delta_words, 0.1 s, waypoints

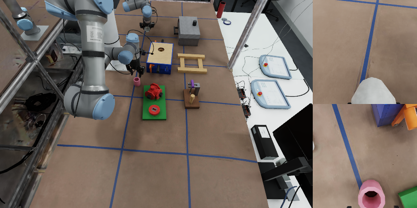R -140 887 892, 0 100 0, 93 0 -36, 63. L -84 918 1575, -5 82 56, 100 0 9, 63. Camera 986, 1 82 58, 100 -1 0

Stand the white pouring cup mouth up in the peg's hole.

R right 0 tipaway 0 close 1 L right 8 up 9 near 46 tipnear 7 tipright 2 close 40
